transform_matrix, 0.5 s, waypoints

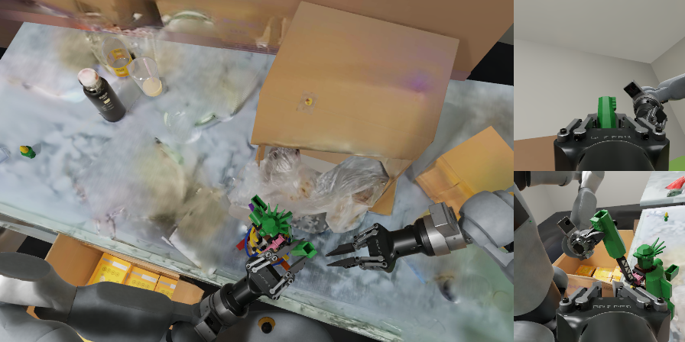R 255 -116 343, -12 87 -48, 98 1 -22, 17. L 270 -57 405, 45 -74 50, -76 -61 -23, 27. Camera 151 36 1158, 34 -1 -94, -4 -100 0
right matrix: 0.185 0.975 -0.119 0.255 0.499 0.011 0.866 -0.116 0.847 -0.220 -0.485 0.343; gripper: 0.017
left matrix: -0.472 -0.758 0.449 0.270 0.274 -0.611 -0.743 -0.057 0.838 -0.228 0.496 0.405; gripper: 0.027

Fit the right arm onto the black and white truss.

right matrix: 0.185 0.975 -0.119 0.255 0.499 0.011 0.866 -0.116 0.846 -0.220 -0.485 0.343; gripper: 0.018
left matrix: -0.471 -0.759 0.449 0.272 0.276 -0.610 -0.743 -0.055 0.838 -0.226 0.497 0.392; gripper: 0.000
